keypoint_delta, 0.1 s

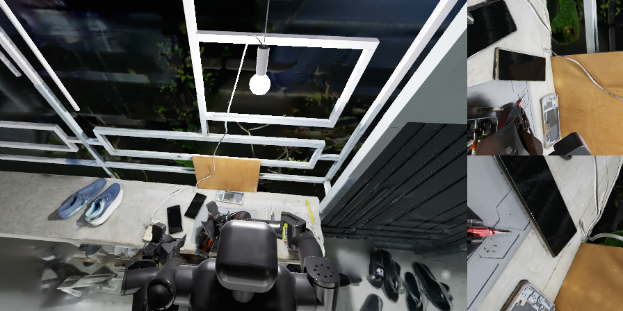R -133 1182 482, -38 70 60, 84 0 54, 9. L -281 1035 347, 29 58 76, 94 -3 -34, 105. Camera 1199, 0 79 62, 100 0 0

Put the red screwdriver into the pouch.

R506471496512505504498504495
